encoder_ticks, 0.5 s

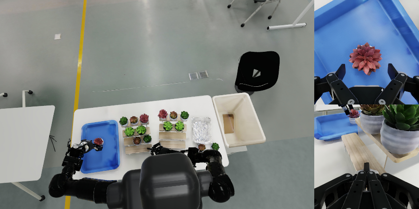R joints 31 -3 -12 58 -129 -28 -7, 256 74 68, 32 85 -42, 94 -35 0, 0. L joints -20 52 -35 -64 -50 28 27, 310 462 64, 31 -15 -94, -43 -90 1, 88. Camera 24 4 1356, 41 0 -91, -4 -100 -1
2405,2015,1907,2709,575,1726,1968,0,1821,2644,1644,1316,1476,2365,2353,88

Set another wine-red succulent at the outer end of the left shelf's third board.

2405,2015,1907,2709,575,1726,1968,0,1783,2546,1689,1452,1503,2315,2367,88
